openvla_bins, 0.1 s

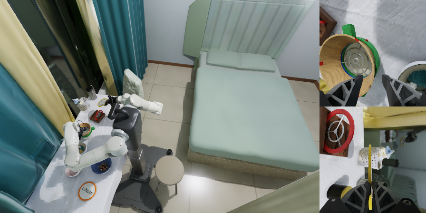R -549 -50 1742, -90 11 43, -39 -63 -67, 4. L -718 249 1551, -8 36 93, 26 91 -33, 29. Camera 1519, 0 -63 -78

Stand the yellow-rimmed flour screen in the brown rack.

124 127 126 129 128 128 0 128 128 128 128 128 128 93
